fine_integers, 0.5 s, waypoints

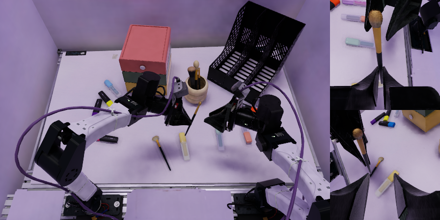R 248 -117 201, 48 86 -15, 77 -50 -40, 39. L 239 -46 186, -9 -95 -30, -95 -1 32, 6. Camera -184 20 942, 53 2 -85, -1 -100 -3
24775,-11670,20106,-17904,-5988,-11925,3940,23935,-4615,18631,15409,-12030,7707,598

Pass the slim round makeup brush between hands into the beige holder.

24451,-9521,22140,-16191,-7341,-11125,4014,23928,-4613,18627,15416,-12018,7697,0
